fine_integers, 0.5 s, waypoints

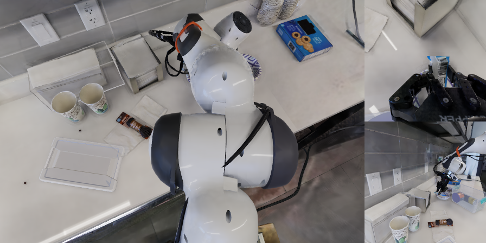R 722 -129 70, 29 35 -89, 90 -42 13, 36. Camera 159 14 863, 39 -8 -92, -20 -98 0
72207,-12902,7019,-24435,-16109,-6744,3598

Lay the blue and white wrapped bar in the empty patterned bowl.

73025,-13280,6251,-24564,-16015,-6866,3
